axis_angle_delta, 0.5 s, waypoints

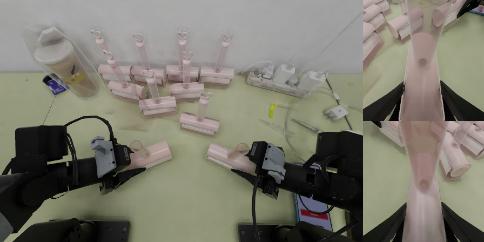R 172 -144 57, 36 73 -58, 92 -39 7, 46. L 172 117 61, 32 -77 -55, -92 -39 1, 46. Camera 103 1 451, 43 1 -90, 2 -100 -1

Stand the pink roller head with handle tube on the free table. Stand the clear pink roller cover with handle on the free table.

right position: -1.3 1.8 -0.8; rotation: 0.69 0.48 0.54 5.2; gripper: 4.3
left position: -1.4 -0.8 -1.5; rotation: -0.21 0.30 -0.93 3.4; gripper: 4.3
